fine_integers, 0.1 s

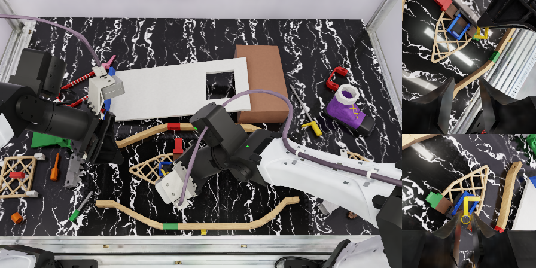R 218 36 83, -9 75 -65, 68 52 51, 12. L 231 156 158, 9 -70 -70, -71 -54 46, 33. Camera -10 -11 724, 45 -1 -89, 0 -100 1
21839,3649,8312,-8902,-23997,-10440,1232,23082,15638,15807,22360,-8861,4780,3305

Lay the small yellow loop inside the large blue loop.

23333,7172,13245,-5337,-25685,-14452,0,22733,14588,17437,21488,-8768,4817,3368
